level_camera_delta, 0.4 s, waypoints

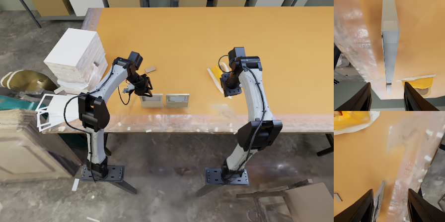R 275 706 511, -1 97 24, 18 24 -95, 45. L -97 790 566, 50 87 1, 0 -1 100, 45. Camera 950, -1 87 49, 100 1 0

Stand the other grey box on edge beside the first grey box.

R500501500500500500501 L440455465516501501501
